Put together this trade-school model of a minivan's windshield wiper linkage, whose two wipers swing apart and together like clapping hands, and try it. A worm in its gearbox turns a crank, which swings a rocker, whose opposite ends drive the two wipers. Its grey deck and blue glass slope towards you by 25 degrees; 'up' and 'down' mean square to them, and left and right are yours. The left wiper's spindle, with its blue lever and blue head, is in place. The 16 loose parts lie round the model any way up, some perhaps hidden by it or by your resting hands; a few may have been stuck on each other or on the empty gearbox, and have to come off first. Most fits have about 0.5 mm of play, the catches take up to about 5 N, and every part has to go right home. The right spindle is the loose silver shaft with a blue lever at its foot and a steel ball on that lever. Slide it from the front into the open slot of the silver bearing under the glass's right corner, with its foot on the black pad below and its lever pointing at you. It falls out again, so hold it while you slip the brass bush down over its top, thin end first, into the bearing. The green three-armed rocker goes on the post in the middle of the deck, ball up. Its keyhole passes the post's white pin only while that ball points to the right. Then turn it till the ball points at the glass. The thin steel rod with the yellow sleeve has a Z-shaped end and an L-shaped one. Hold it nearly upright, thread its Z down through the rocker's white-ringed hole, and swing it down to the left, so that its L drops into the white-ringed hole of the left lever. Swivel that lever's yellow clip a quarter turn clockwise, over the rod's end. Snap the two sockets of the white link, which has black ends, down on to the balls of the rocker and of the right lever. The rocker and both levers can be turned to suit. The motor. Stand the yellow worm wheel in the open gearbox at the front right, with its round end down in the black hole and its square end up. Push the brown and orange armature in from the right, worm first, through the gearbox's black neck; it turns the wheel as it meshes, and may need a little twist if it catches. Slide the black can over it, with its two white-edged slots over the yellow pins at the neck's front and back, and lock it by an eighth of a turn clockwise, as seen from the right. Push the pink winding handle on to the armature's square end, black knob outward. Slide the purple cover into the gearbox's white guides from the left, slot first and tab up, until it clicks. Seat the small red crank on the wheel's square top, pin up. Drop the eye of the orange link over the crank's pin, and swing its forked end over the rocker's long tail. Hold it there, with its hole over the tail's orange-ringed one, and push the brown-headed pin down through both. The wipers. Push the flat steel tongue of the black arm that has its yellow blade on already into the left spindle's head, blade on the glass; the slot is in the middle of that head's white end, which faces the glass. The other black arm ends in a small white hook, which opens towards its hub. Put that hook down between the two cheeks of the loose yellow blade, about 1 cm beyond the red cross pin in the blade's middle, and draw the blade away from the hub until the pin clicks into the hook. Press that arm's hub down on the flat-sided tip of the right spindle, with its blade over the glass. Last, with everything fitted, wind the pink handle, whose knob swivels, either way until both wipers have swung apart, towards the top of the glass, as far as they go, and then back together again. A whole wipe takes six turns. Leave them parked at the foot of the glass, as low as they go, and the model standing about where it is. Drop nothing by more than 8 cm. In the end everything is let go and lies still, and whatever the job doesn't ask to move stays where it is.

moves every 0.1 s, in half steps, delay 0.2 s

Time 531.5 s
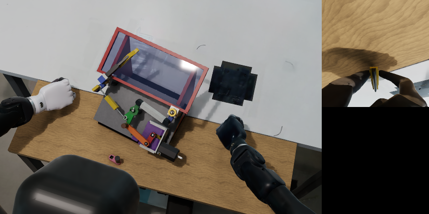C566 R555824373536587535433498574011e582763289 L420826408484576563597501523010e361767336

R505486502 L497486503
R504494501 L496494501
R502496499 L496494501
L496494501
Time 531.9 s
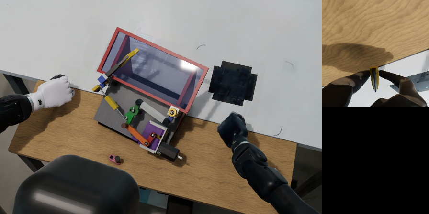C566 R555821373536586535433498574011e583761289 L420823408484576563597501523010e360765336

L497496503
L497496503
hold
hold
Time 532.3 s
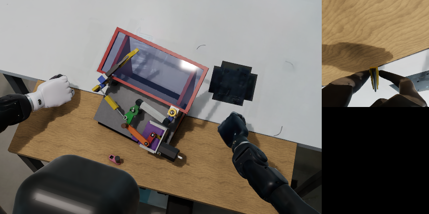C566 R555820373536586535433498574011e583761289 L420822408484576563597501524010e360765336

hold
hold
R492482494496504508494 L513480483499502498494
R483462489492506513494 L524462464496504495494
R479456488487510523494 L538448445490512484494
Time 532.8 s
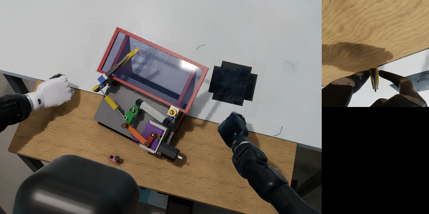C566 R555820373535587534434498575011e583760289 L420821408484576563597501524010e360764336

R481460487479516532494 L541448435486518477494
R482464485476516536494 L546444429487522475494
R480462486476514536494 L549442426487520475494e480460490
R482462485476516536494 L551440426487520473494e485460493
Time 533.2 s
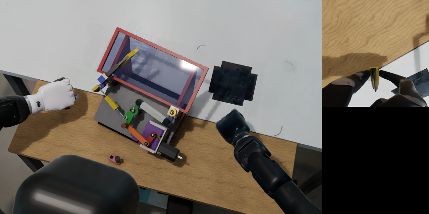C566 R549813370518596519441495581011e585757289 L428811398499582557598490516010e356759334

R480462486476514536494 L549442426487520475494
R480462484474512536494 L553436431488520472494
R480464486474512534494 L555436431488522470494
R481464487474512534494 L555436431488522470494
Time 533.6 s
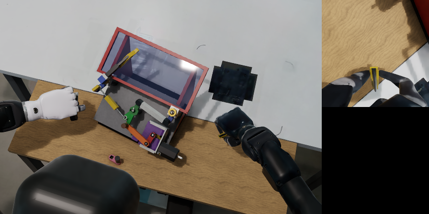C566 R544806366491600500451496587011e585754289 L438800382523585547596472505010e353754332

R478464486474510536494 L555436433488520470494
R478466486475508538494 L556436434488520470494e506488511
R478468484473508539494 L556436434487522468494e511492515
R477470487472506537494 L557438438490520470494
